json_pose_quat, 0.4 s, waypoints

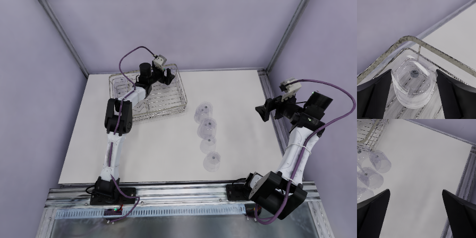R 298 -365 279, 85 40 -34, 43 -90 0, 90. L 656 50 106, 73 -66 -19, -67 -74 2, 72. Camera -156 -6 947, 51 1 -86, -3 -100 -2
{"right": {"position": [0.298, -0.365, 0.279], "rotation": [0.125, -0.798, -0.183, -0.560], "gripper": 0.090}, "left": {"position": [0.656, 0.050, 0.106], "rotation": [0.234, 0.722, -0.272, 0.592], "gripper": 0.072}}

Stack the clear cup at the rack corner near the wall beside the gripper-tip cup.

{"left": {"position": [0.638, 0.047, 0.198], "rotation": [0.232, 0.714, -0.275, 0.601], "gripper": 0.032}}
